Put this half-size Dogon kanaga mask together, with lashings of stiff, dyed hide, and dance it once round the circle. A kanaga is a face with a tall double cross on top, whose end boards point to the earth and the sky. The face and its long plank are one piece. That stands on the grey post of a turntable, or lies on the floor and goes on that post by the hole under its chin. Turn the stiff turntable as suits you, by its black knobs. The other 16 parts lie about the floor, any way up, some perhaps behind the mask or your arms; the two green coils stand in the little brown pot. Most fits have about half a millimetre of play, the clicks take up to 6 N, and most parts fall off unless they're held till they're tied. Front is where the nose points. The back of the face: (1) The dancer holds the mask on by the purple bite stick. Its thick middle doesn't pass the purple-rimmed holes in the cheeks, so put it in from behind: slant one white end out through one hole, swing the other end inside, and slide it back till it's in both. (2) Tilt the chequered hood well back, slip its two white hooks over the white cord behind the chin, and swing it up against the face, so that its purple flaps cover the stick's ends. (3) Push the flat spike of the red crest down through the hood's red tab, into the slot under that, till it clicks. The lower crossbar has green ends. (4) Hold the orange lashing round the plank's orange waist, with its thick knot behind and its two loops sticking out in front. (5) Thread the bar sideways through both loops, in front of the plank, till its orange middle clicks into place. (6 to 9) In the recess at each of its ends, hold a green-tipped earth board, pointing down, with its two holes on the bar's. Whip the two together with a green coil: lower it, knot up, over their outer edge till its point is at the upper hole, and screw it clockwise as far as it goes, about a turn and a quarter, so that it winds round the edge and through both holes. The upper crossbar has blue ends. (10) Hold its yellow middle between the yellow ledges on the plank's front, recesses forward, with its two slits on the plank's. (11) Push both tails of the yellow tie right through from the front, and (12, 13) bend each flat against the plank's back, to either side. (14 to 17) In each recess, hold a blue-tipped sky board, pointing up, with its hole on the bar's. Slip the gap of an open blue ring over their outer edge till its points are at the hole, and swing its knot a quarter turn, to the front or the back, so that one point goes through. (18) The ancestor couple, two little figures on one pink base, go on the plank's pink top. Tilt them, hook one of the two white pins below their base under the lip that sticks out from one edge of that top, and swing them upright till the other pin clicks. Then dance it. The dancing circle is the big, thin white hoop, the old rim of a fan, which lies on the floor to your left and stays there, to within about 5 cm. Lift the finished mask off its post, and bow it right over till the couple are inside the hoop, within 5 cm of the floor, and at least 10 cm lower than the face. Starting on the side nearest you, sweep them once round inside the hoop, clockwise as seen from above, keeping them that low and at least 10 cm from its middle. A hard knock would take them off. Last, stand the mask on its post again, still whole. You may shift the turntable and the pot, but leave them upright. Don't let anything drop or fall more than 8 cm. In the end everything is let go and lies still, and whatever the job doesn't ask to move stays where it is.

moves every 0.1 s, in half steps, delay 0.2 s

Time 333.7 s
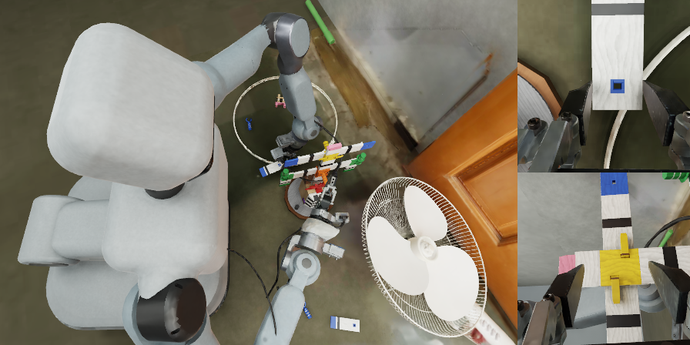C568 R559711337535499594500600501057e492697187 L526802383476597492456497590041e516646414

L653410545506444478490e484446514
L649398543502442480490e480446514
L647384541500440480490e476446516
L641372537494440480490e474446516
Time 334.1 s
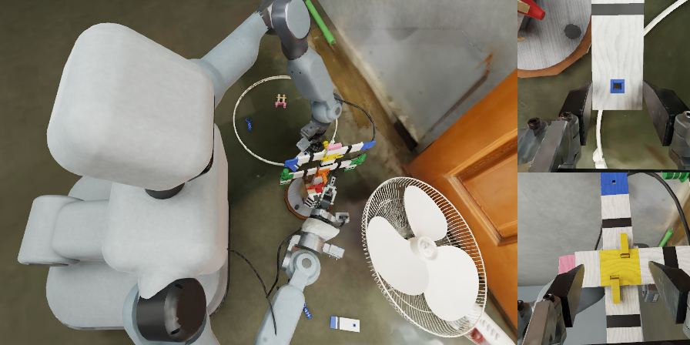C568 R559711337535499594500600501057e492697187 L554786390492599490425501566041e513636416

L631364530488440482490e470448515
L618358526484442484490e468452515
L608352514478446486490e466454515
L598348508474450486490e466458513
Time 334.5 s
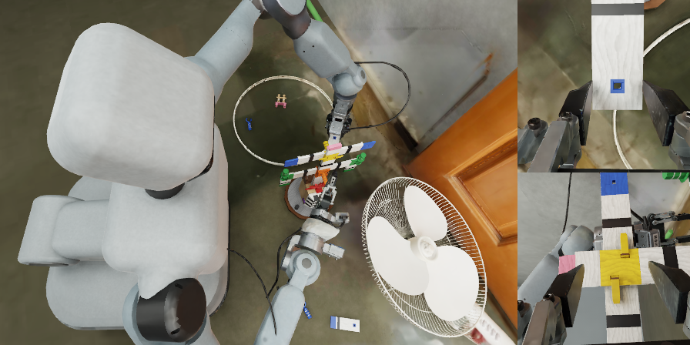C568 R559711337535499594500600501057e492697187 L580761396509598484404513526041e508626419

L586348504472454487490e464462513
L574350499470460489490e464468513
L564358493470466491490e468472511
L554366491472472491490e472476509
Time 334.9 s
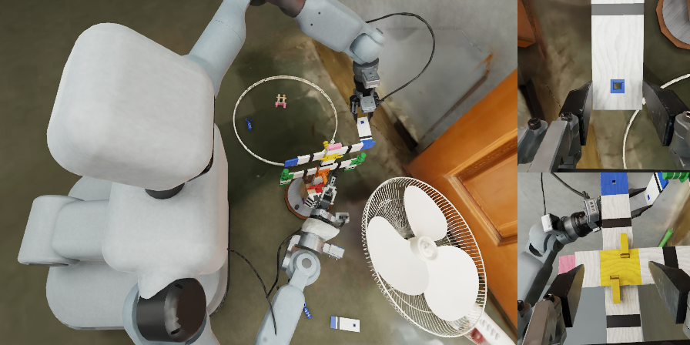C568 R559711337535499594500600501057e492697187 L598730395524592470403521488041e501618422

L542382493474478490490e474480506
L532402495478484492490e478486506
L522428500484488496490e484492504
L516456502492492496490e490496502
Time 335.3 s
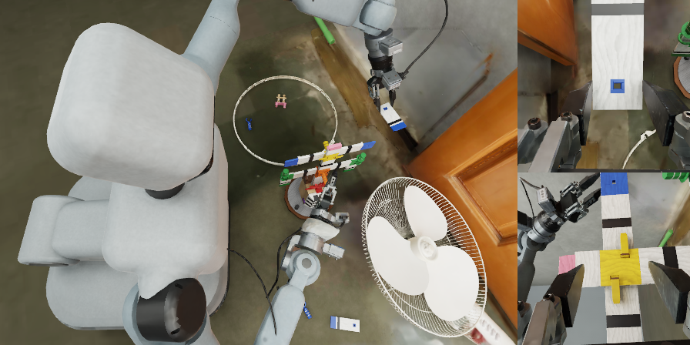C568 R559711337535499594500600501057e492697187 L607705392535583456408521465041e495613424

L508480504e494498502
L504492502
hold
hold
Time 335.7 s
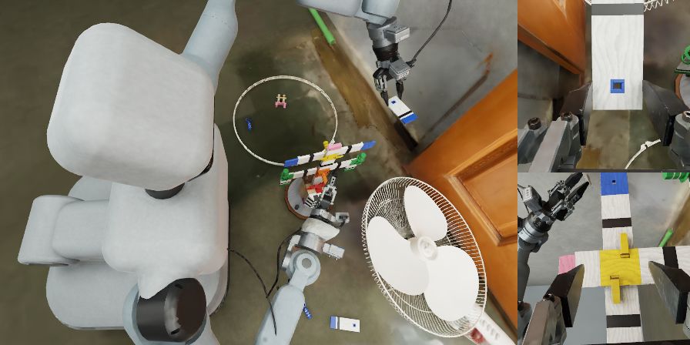C568 R559711337535499594500600501057e492697187 L609698392538580454410520460041e494612424

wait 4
L498500490496500502490e502500500
L487500462490502506490e506496496
L473502424484506510490e510488490
L454506391478510518490e516482486
L438500367472510523490e520478482
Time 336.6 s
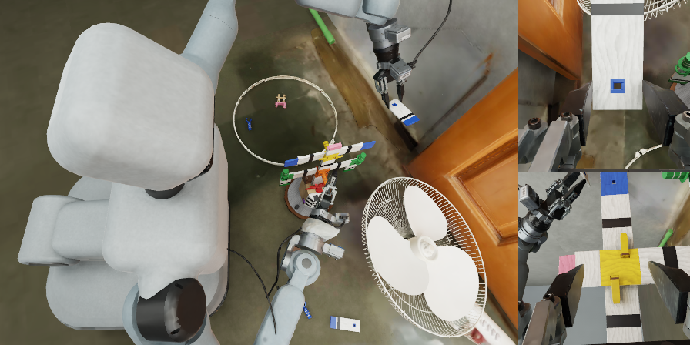C568 R559711337535499594500600501057e492697187 L608697387537578449410516459041e494611423

L425496357468508527490e520474480
L413492356467508533490e522472476
L407486358467508535490e524470474
L408480370467506537490e521470472
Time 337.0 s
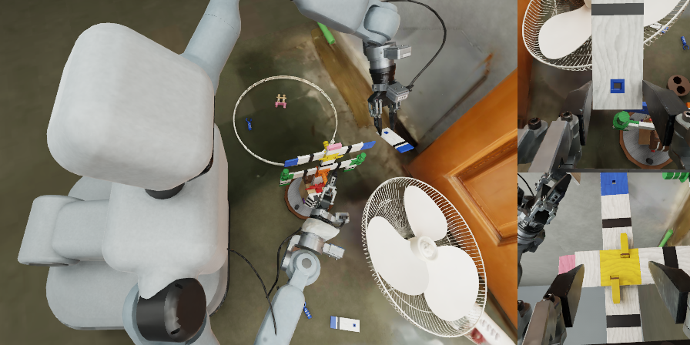C568 R559711337535499594500600501057e492697187 L596695359521569431407491463041e498607420

L410478384469502537490e520472474
L420476401473500535490e516472474
L429476419477500532490e514476476
L443478439480498526490e512480480
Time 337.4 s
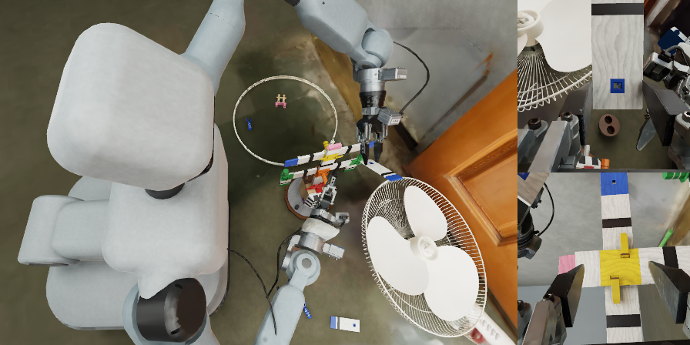C568 R559711337535499594500600501057e492697187 L579690333504552415413460471041e502601414

L459484457486498520490e508484486
L474492476492498512490e504490490
L490496490e502496496
L496500498
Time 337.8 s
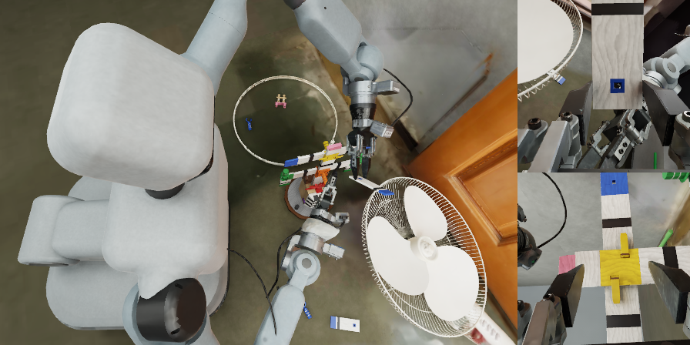C568 R559711337535499594500600501057e492697187 L570685321498541409422442476041e504597411

hold
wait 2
R502494498492506486500
R504488496483510472500
R500484496483512470500
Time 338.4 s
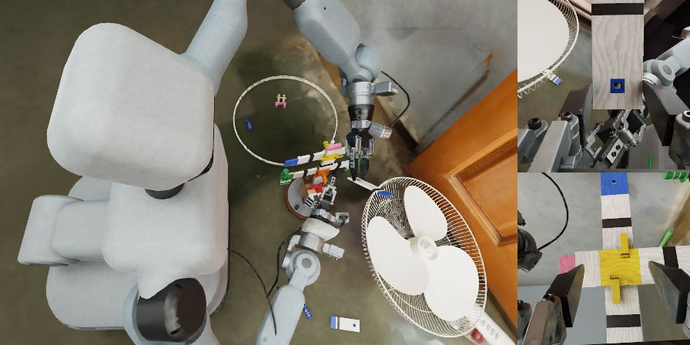C568 R560711337536500593502600499057e492697187 L569685320498540408423441476041e504596410

R502484496483514470500
R500486496483512472500
R500486496483512472500
R502486494481512470500
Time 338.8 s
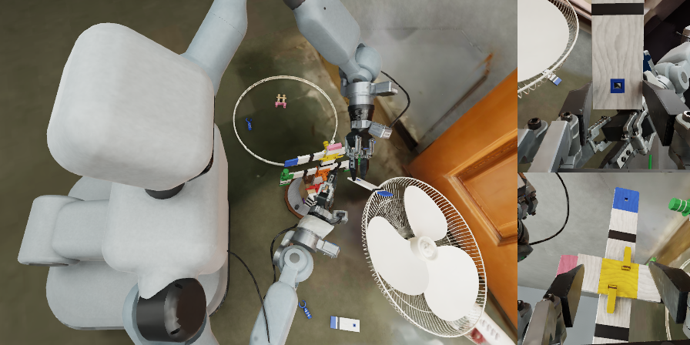C568 R561708336545503589524596485057e492696186 L569685320498540408423441476041e504596410

R500486494481512470500
R502486494483514470500
R502488494483512470500
R500488496483512470500
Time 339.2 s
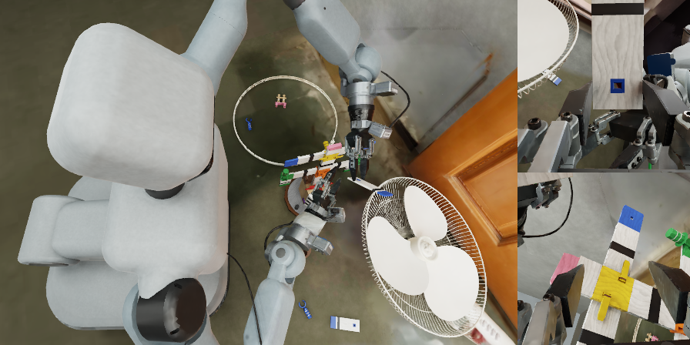C568 R562705334555503584542585469057e492696186 L569685320498540408423441476041e504596410

R502488494483514470500
R500490496483512472500
R502490494483512472500
R504490494483512472500
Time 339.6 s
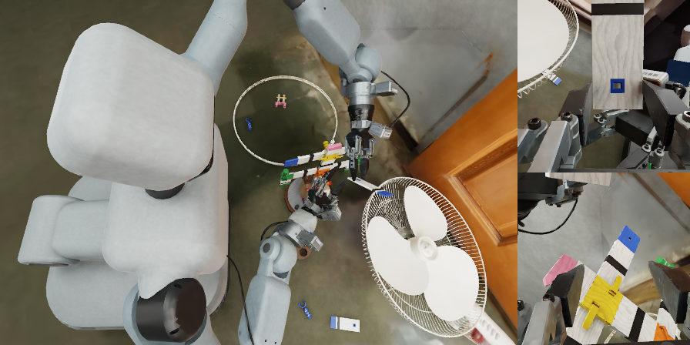C568 R563703333564500577556569454057e493697187 L569685320498540408423441476041e504596410

R502492494483512472500
R502492492481514470500
R502494492481514470500
R502500494481512472500
